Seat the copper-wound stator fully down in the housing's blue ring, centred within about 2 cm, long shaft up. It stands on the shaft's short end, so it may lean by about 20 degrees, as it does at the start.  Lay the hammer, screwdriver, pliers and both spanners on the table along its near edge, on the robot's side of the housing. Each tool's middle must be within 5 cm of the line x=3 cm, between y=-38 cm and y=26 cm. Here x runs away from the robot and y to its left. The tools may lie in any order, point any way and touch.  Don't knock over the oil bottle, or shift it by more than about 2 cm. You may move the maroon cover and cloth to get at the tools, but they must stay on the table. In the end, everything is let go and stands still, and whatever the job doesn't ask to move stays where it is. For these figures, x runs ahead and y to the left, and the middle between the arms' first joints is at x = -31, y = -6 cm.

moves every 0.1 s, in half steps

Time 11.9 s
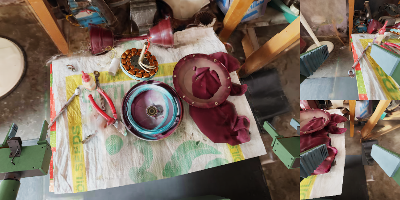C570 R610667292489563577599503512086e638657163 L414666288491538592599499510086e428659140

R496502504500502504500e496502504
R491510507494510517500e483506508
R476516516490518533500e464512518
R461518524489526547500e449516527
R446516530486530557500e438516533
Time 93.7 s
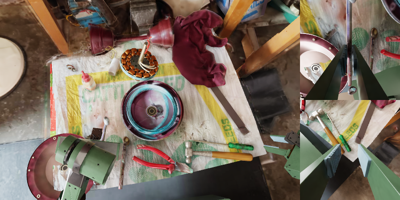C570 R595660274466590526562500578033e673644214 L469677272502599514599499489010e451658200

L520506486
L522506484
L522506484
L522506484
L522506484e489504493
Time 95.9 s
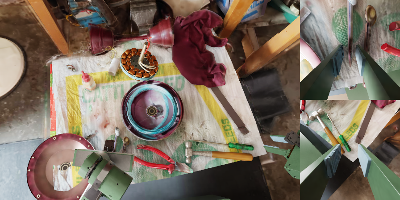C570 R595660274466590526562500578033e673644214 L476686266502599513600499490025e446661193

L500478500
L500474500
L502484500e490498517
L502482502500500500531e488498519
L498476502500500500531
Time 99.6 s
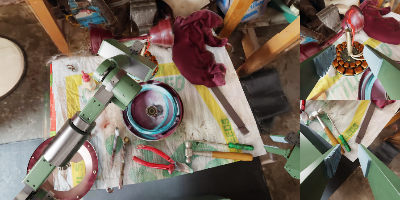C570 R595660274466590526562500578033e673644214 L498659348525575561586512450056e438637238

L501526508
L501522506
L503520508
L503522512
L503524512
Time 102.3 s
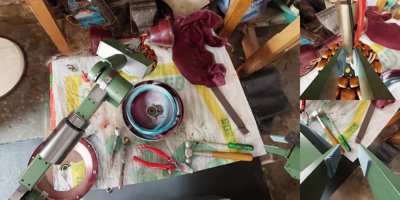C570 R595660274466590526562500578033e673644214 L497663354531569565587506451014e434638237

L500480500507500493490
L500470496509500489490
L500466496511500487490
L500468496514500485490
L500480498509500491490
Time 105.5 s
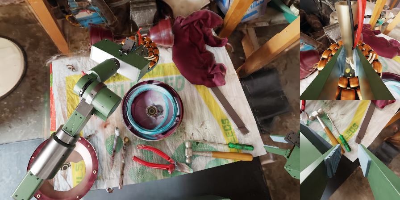C570 R595660274466590526562500578033e673644214 L497653352540555573588500452014e430645230

L508496479
L507498475
L507498475
L506496481
L506496481
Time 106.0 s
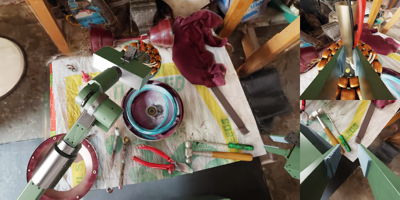C570 R595660274466590526562500578033e673644214 L499654345540555573588500452014e431648226

L507496477
L509496475
L509498475
L509498475
L509496475
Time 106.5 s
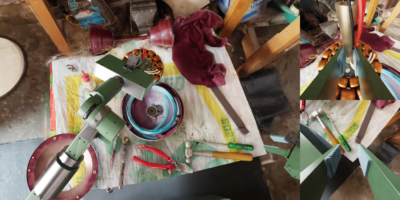C570 R595660274466590526562500578033e673644214 L501654338540555573588500452014e432651221

L507496475
L506496481
L506498481
L507496477
L509496475
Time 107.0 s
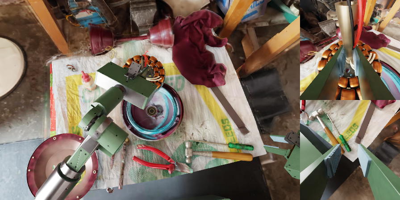C570 R595660274466590526562500578033e673644214 L502654332540555573588500452014e433653216

L509498475
L509498475
L507496475
L507496475
L506496479
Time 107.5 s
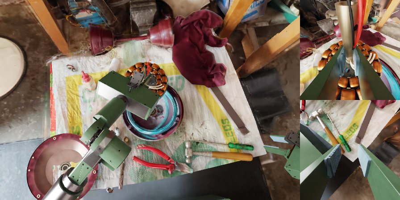C570 R595660274466590526562500578033e673644214 L504654325540555573588500452014e434655211

L506498479
L509498475
L509498475
L509496475
L507496475
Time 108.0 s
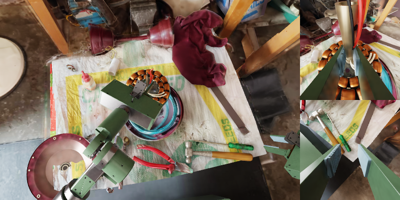C570 R595660274466590526562500578033e673644214 L506654318540555573588500452014e435658206

L507498475
L509498475
L506496479
L506500483
L506504485
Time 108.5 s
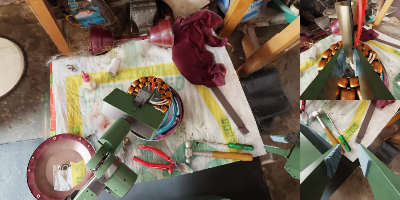C570 R595660274466590526562500578033e673644214 L507655312540555573588500452014e436659202

L506504485
L504502486
L504502486
L505502489
L505500490
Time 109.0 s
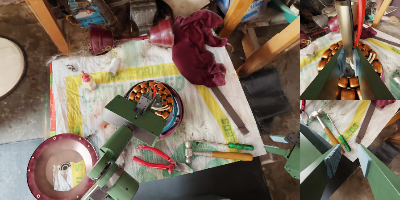C570 R595660274466590526562500578033e673644214 L508656308540556573588500452014e437660198

L503500492
L502502496
L502504498
L500504500
L500506502
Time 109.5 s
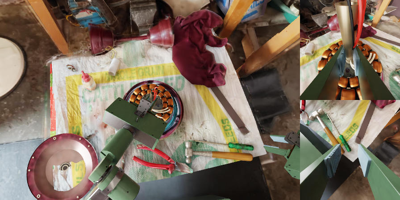C570 R595660274466590526562500578033e673644214 L508658307540555573588500452014e437661196

L502506502
L502504500
L500504500
L500504502
L502504502
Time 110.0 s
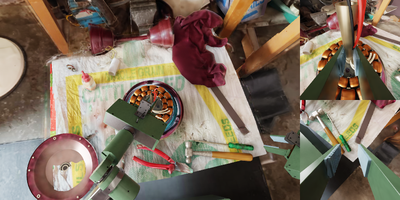C570 R595660274466590526562500578033e673644214 L509660307540555573588500452014e436661195

L502504500
L500504500
hold
hold
L502496502
L500496502
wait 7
L504506500
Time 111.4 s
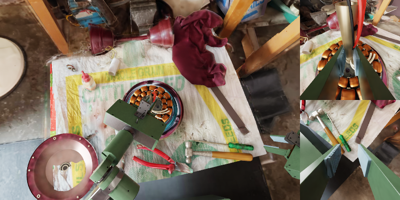C570 R595660274466590526562500578033e673644214 L508661308540555573588500452014e436661194

L506512501
L504512500
L504512502
L504506502
L500506500
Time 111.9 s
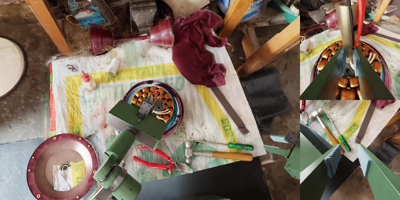C570 R595660274466590526562500578033e673644214 L510664308540555573588500452014e436662193

L500508500
L500510500
L500510500
L500510500
L500508500
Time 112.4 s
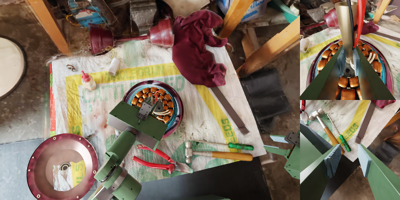C570 R595660274466590526562500578033e673644214 L510666308540555573588500452014e436662193

L500508500
L500508500
L500508498
L500510498
L500512500
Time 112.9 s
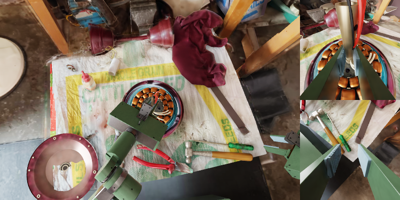C570 R595660274466590526562500578033e673644214 L510667308541554574588500452014e436662192

L500512500
L498508498
L498506498
L498508498
L500506498
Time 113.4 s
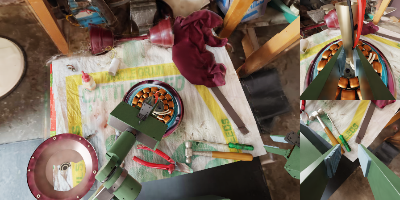C570 R595660274466590526562500578033e673644214 L510667308541553574588500452014e436662192

L500506498
L498508498
L498508498
L498508498
L500504498
hold
L498504498
L498504498
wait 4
L500500500500500500540
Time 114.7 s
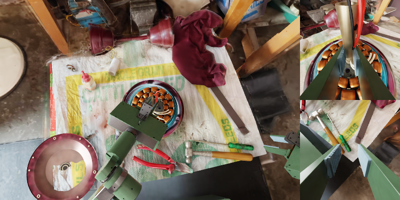C570 R595660274466590526562500578033e673644214 L510667308541553574588500452019e436662192

L500500500500500500540
L500502500500500500532
L500500500500500500512
hold
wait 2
L495496491
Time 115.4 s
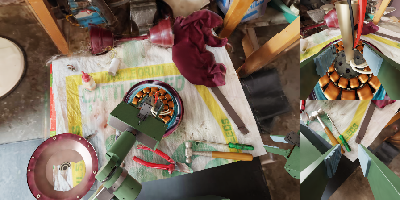C570 R595660274466590526562500578033e673644214 L510666308541553574588500452055e436662191

L490488483
L490486479
L492488481
L490488483
L488488481
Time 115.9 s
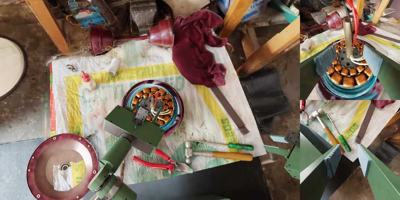C570 R595660274466590526562500578033e673644214 L507662303541553575588500452055e434663188

L486488480
L486488480
L486486480
L486486480
L491492487
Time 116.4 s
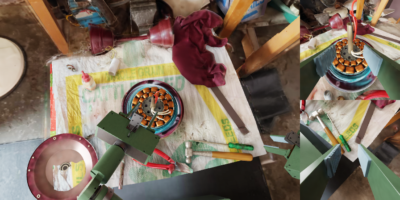C570 R595660274466590526562500578033e673644214 L504659298541553575588500452055e432663185

L489494487
L484490484
L482488484e498502482
L482488482e500502480
L482490482
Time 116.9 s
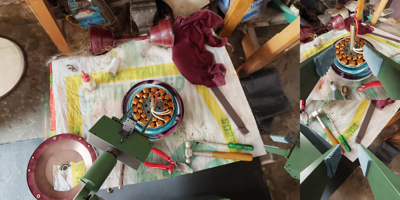C570 R595660274466590526562500578033e673644214 L499656294541552575588500452055e430664182

L482490482
L485492486
L487490489
L485486486
L483484486
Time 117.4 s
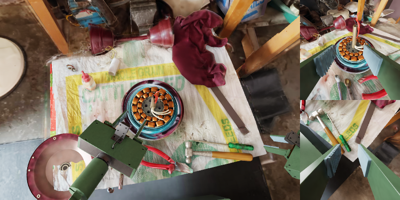C570 R595660274466590526562500578033e673644214 L495653290541552575588500452055e428664180

L483482486
L483482486
L485484488
L493480493e512500501
L498474498e519500510
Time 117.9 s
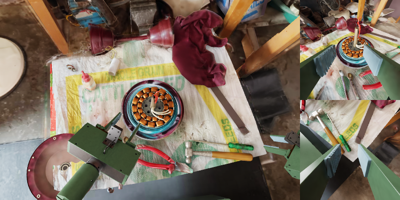C570 R595660274466590526562500578033e673644214 L491648287540553574588501452055e427664179

L500472500
L500482500
L500494500
hold
hold
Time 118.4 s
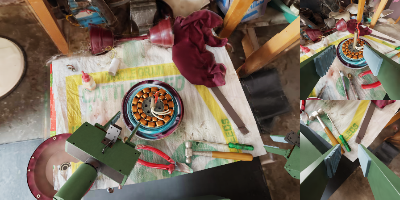C570 R595660274466590526562500578033e673644214 L491645287540553575588500452055e428664181

hold
hold
hold
hold
hold
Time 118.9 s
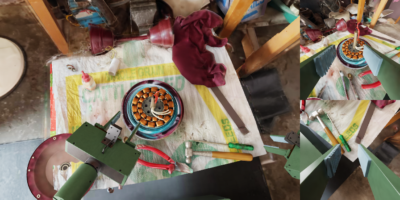C570 R595660274466590526562500578033e673644214 L491645287540553575588500452055e428664181

hold
hold
hold
hold
hold
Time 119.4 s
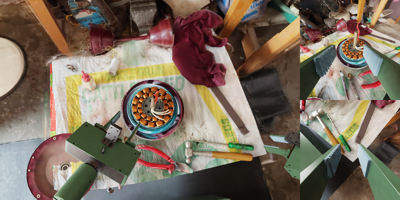C570 R595660274466590526562500578033e673644214 L491645287540553574588500452055e428664181

done
